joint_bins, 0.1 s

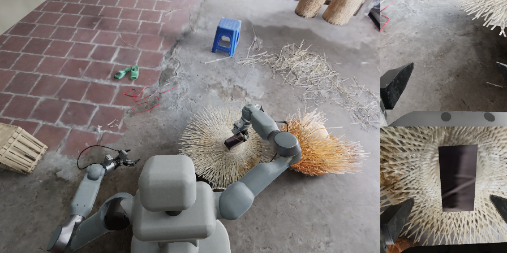R joints 44 36 -103 72 12 17 -64, 514 -436 329, 0 1 -100, 88 47 0, 101. L joints 90 -37 -40 -102 -30 13 41, 430 291 297, 59 -59 -56, -71 -71 0, 101. Camera -136 -48 1554, 52 -3 -85, -5 -100 1

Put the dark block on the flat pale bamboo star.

done
